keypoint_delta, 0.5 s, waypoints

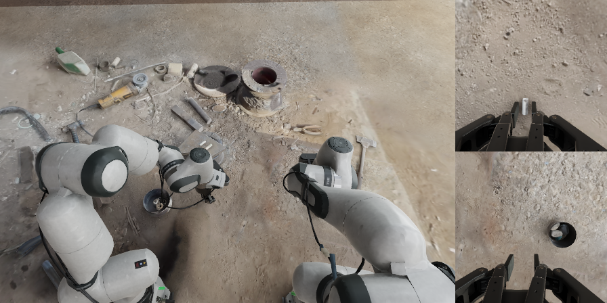R 290 999 418, -3 100 -3, 100 3 -4, 36. L -122 1155 485, -3 100 -3, 57 -1 -82, 25. Camera 1170, -2 85 53, 100 2 0

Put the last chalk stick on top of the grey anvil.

R500499500495500500504501499 L501503501487501521515500480
